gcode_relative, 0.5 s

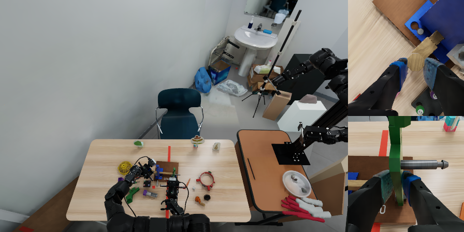R 343 -59 99, 96 -8 -25, -8 -100 2, 8. L 387 102 62, 32 -38 -87, -77 -64 -1, 18. Camera -68 -62 1273, 62 0 -78, -1 -100 -1

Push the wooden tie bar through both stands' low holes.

T1 G91 G1 X0.0 Y0.0 Z0.0 A0.0 B0.0 C0.0 S0.0
T2 G91 G1 X1.2 Y-0.9 Z4.6 A0.0 B0.0 C0.0 S0.0
